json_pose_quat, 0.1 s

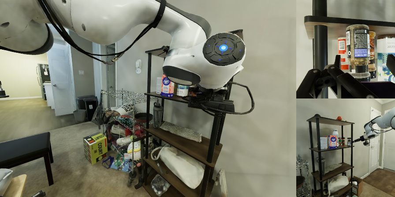R 826 -214 67, 88 33 -36, -35 94 -1, 77. Camera 289 -379 124, 67 71 -20, 73 -68 5
{"arm": {"position": [0.826, -0.214, 0.067], "rotation": [0.559, -0.149, 0.809, 0.100], "gripper": 0.077}}

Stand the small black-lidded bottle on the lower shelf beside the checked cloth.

{"arm": {"position": [0.838, -0.210, 0.064], "rotation": [0.560, -0.150, 0.809, 0.101]}}
